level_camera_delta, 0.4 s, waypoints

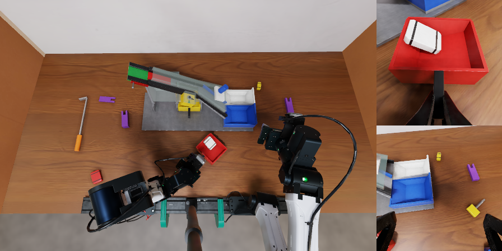R 305 655 209, 14 65 75, 98 0 -18, 96. L 40 858 131, 60 53 59, 70 1 -72, 10. Camera 891, -1 95 32, 100 1 0

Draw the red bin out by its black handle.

R500500500 L502499500500500499527
